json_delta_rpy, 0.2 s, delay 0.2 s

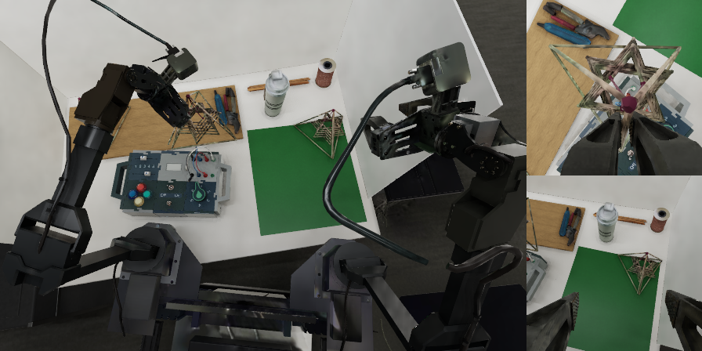R 236 -230 570, 66 29 -70, 41 -91 0, 68. L 335 185 378, 27 -25 -93, -74 -67 -4, 5. Camera -23 -37 995, 31 2 -95, 7 -100 1

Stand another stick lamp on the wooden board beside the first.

{"left": {"position": {"x": 15.8, "y": 55.3, "z": 0.2}, "grip": 0.00}}
